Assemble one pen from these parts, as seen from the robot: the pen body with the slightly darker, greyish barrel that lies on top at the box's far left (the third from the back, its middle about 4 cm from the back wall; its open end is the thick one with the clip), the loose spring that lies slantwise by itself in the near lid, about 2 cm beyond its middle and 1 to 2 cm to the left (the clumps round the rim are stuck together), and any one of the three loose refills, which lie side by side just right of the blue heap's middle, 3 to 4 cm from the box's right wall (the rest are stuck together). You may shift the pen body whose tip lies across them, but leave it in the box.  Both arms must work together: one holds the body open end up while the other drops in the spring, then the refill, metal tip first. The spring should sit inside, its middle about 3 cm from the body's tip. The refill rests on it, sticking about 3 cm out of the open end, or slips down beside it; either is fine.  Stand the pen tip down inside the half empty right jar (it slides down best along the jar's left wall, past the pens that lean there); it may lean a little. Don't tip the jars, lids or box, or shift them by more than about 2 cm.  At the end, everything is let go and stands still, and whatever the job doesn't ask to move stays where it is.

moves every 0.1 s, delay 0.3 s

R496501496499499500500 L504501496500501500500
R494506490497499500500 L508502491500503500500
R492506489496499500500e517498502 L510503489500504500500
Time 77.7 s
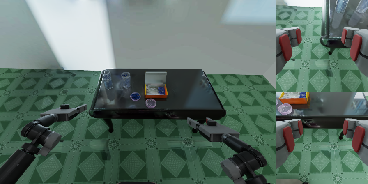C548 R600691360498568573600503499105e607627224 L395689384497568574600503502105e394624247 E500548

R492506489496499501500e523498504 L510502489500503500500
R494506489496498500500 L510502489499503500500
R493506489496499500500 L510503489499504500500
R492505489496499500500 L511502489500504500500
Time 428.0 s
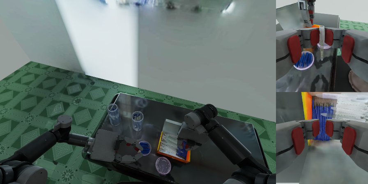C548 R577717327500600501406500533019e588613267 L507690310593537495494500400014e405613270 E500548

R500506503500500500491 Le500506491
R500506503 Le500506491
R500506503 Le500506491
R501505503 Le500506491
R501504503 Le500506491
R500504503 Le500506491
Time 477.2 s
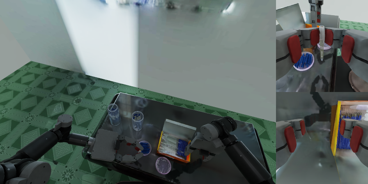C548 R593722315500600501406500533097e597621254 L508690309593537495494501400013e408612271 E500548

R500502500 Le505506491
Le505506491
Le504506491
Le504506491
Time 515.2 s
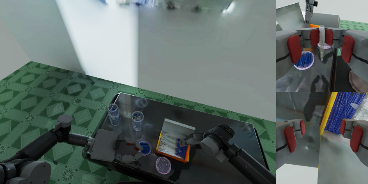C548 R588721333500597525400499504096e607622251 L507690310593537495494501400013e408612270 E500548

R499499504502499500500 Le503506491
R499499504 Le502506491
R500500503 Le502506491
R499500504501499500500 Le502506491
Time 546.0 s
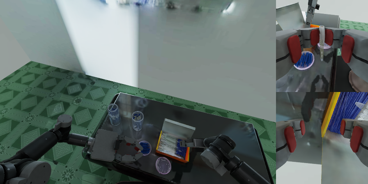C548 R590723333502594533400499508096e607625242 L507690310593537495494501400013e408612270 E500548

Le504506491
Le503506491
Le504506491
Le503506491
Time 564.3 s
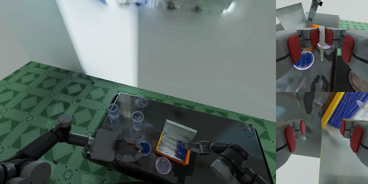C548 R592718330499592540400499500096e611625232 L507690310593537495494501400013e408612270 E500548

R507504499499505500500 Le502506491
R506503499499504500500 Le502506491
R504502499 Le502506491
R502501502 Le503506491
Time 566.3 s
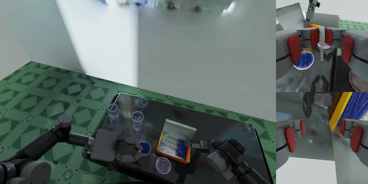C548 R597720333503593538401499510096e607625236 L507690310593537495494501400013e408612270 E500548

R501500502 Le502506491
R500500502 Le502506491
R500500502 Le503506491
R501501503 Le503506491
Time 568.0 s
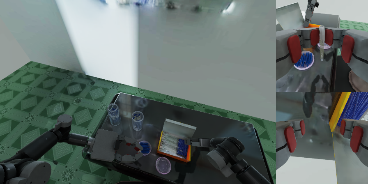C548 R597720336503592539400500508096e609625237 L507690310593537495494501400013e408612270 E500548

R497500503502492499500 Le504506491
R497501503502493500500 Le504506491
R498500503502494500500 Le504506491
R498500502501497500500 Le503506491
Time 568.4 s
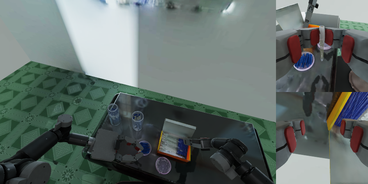C548 R595720338498591542400500494096e612624236 L508690310593537495494501400013e408612271 E500548

R497501501 Le503506491
R497501501 Le503506491
R497501501 Le502506491
R497500502 Le502506491
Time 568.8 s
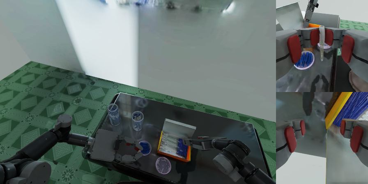C548 R594720338495590543401500489096e615624236 L507690310593537495494500400013e408612270 E500548

R497500502 Le503506491
R498501501 Le503506491
R498500501 Le504506491
R498500501 Le504506491
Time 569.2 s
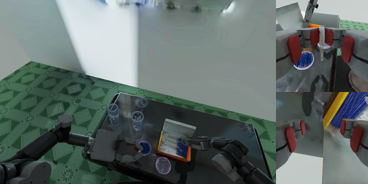C548 R593721339495590543401500489096e614624236 L507690309593537495494501400013e408612270 E500548

R498500501 Le503506491
R498500501 Le503506491
R498500502 Le504506491
R499502501 Le504506491
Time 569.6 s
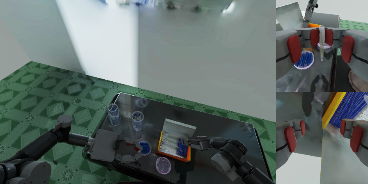C548 R592721339495590543401500489096e613624237 L507690310593537495494501400013e408612270 E500548

R500502501 Le504506491
R500502501 Le503506491
Le503506491
Le503506491
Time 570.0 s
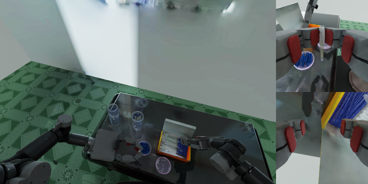C548 R592721339495590543401500489096e613624237 L507691310593537495494500400013e408612270 E500548

Le502506491
Le502506491
Le502506491
Le503506491
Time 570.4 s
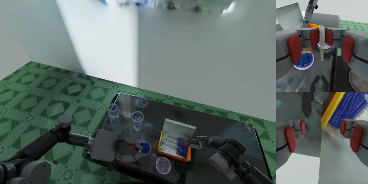C548 R592722340495590543401500489096e613624237 L507690309593537495494500400013e408612270 E500548

Le503506491
Le504506491
Le504506491
Le503506491
Le503506491
Le504506491
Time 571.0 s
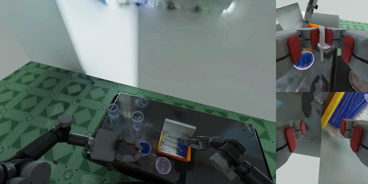C548 R592722340495590543401500489096e613624238 L507691310593538495494500400013e408612270 E500548

Le504506491
Le503506491
Le502506491
Le502506491
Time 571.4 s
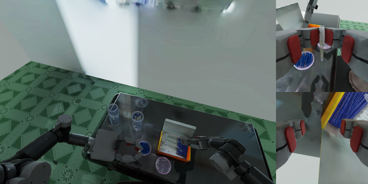C548 R592722340495590543401500489096e613624238 L507691310593538495494500400013e408612270 E500548

R500501501 Le503506491
R500501502 Le503506491
R500501502 Le504506491
Le503506491
Le503506491
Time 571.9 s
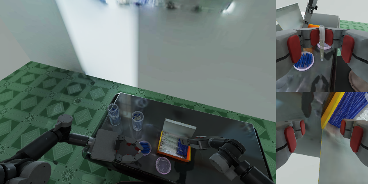C548 R592722340495590543401500489096e613624238 L507690310593537495494500400013e408612271 E500548

Le502506491
Le504506491
Le503506491
Le504506491
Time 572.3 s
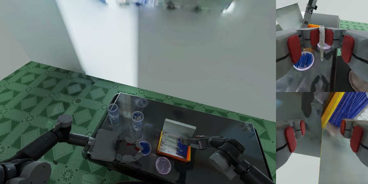C548 R592722340495590543401500489096e613624238 L507690310593537495494501400013e408612270 E500548

Le503506491
Le503506491
R500501500 Le503506491
R500502500 Le504506491
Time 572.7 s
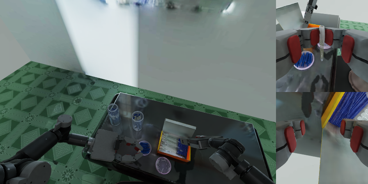C548 R592722340495590543401500489096e613624238 L507690310593537495494500400013e408612270 E500548

R500502501 Le505506491
Le505506491
Le505506491
Le505506491
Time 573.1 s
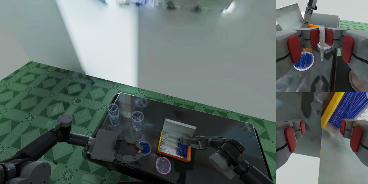C548 R592722341495590543401500489096e613624238 L508690309593537495494501400013e408612271 E500548

Le505506491
Le505506491
Le505506491
R500501500 Le503506490
Le503506490
Le502506491
Le502506491
Le502506491
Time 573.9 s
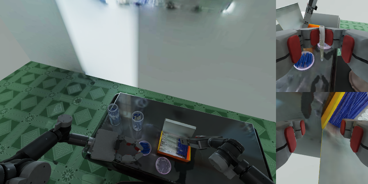C548 R592723341495590543401500489096e613624238 L507690310593537495494501400013e408612271 E500548

Le502506491
Le502506491
Le502506491
R500501500 Le503506491
R500502500 Le503506491
Le502506491
Le502506491
Le502506491
Le502506491
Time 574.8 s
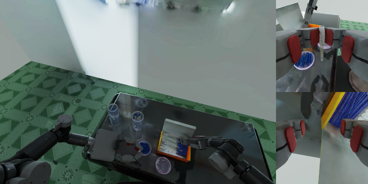C548 R592723341495590543401500489096e613624239 L507690310593537495494501400013e408612270 E500548

Le503506491
Le503506491
Le502506491
Le502506491
R500500499 Le503506491
R500500498 Le503506491
R499500498 Le502506491
R499500498 Le502506491
Le503506491
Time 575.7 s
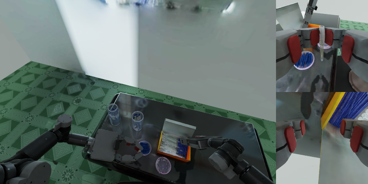C548 R591723341495590543401500489096e613624238 L507690310593537495494500400013e408612270 E500548

Le502506491
Le502506491
Le502506491
Le503506491
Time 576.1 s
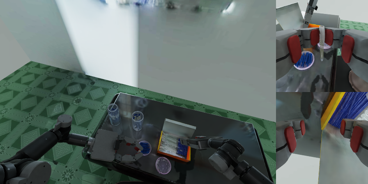C548 R591723340495590543401500489096e613624238 L507690310593537495494500400013e408612270 E500548

Le503506491
Le502506491
Le502506491
Le502506491
R499501499 Le503506491
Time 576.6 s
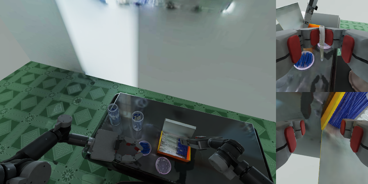C548 R591723340495590543401500489096e613624238 L507690310593537495494500400013e408612270 E500548

Le503506491
Le504506491
Le503506491
Le503506491
Le503506491
Le504506491
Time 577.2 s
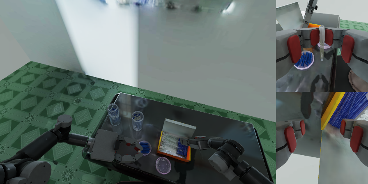C548 R591723340495590543401500489096e612624238 L507691310593538495494500400013e408612270 E500548

Le504506491
Le504506491
Le503506491
Le503506491
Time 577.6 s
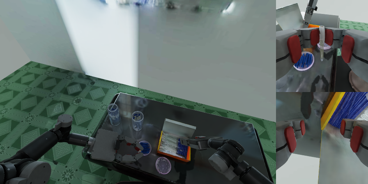C548 R591723340495590543401500489096e612624238 L507690310593537495494501400013e408612271 E500548

Le503506491
Le504506491
R500500499 Le503506490
R501500498 Le501507491
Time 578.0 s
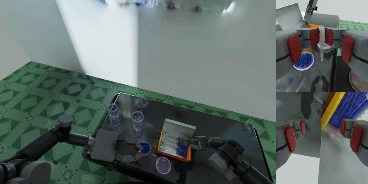C548 R591723340495590543401500489096e612624238 L507690310593537495494501400013e408612271 E500548

Le502506491
Le502506491
Le502506491
Le502506491
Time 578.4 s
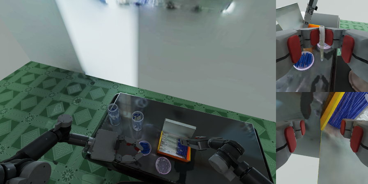C548 R591723340495590543401499489096e612624237 L507690309593537495494501400013e408612270 E500548

Le502506491
Le502506491
R500500499 Le503506491
R500499499 Le503506491
R500497499 Le502506491
R500496498 Le502506491
R499493497 Le502506491
R499491496 Le502506491
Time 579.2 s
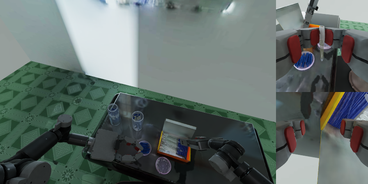C548 R591722339495590543401499489096e613624237 L507690310593537495494501400013e408612270 E500548

R498490496 Le502506491
R497490496 Le502506491
R495491495 Le502506491
R494493495 Le502506491
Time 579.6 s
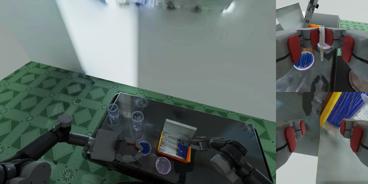C548 R591719337495590543401500489096e613625235 L507690310593537495494501400013e408612270 E500548

R494496496 Le503506491
R495498497 Le503506491
R495498497 Le502506491
R496498498 Le502506491
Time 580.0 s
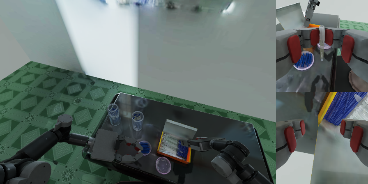C548 R589716336495590543401500489096e612625234 L507690310593537495494501400013e408612270 E500548

R498500499 Le502506491
R498500499 Le502506491
R497500498 Le502506491
R497500498 Le502506491
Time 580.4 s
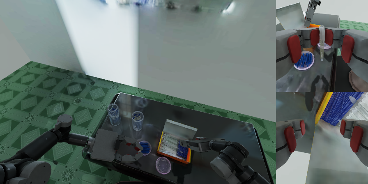C548 R588715335495590543401500489096e611625233 L507690310593537495494501400013e408612270 E500548

R497500498 Le503506491
R497500499 Le503506491
R498500499 Le502506491
R498500499 Le502506491
